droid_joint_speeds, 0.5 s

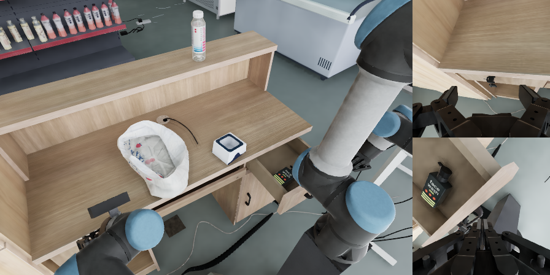R joints -269 -85 142 -122 -83 -47, 168 -565 1, 11 42 -90, -66 -64 -38, 1. L joints -248 -119 157 -118 -48 -79, 339 285 100, 57 37 -73, 22 -93 -30, 85. Camera -66 184 777, 60 -35 -71, -51 -86 0

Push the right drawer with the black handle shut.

[-0.06, 0.18, 0.03, -0.23, 0.03, -0.23, 1.00, 0.00, 0.00, 0.00, 0.00, 0.00, 0.00, 0.00]
